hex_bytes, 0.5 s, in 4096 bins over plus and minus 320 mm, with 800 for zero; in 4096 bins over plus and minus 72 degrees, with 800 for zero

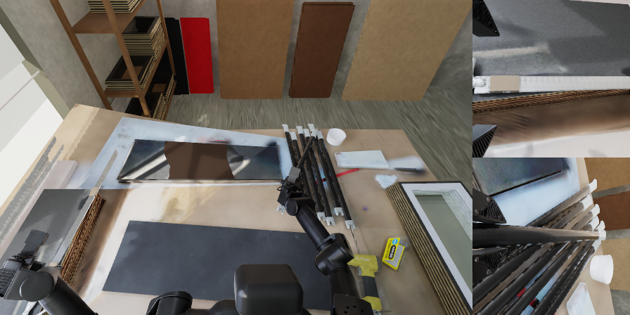R 328 1106 775, 38 56 74, 89 0 -46, 32. L -747 968 274, -32 88 35, 92 37 -10, 103. Camera 1185, 0 76 65, 100 0 0

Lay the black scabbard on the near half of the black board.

92C6D072C9549476E3FFF800800800800800800000
